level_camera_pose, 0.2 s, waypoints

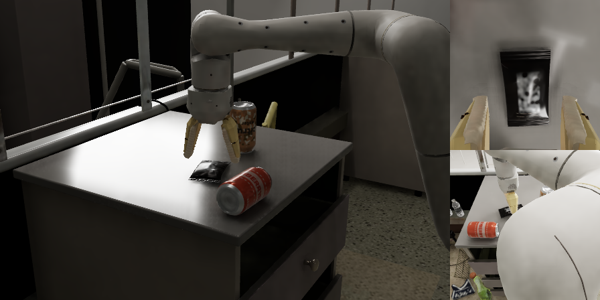R -29 407 1097, 0 100 1, -97 -1 25, 89. Camera 448, 0 34 94, 100 0 0
R493602524500600501403499525089

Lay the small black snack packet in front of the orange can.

R493603523500600500403500525090
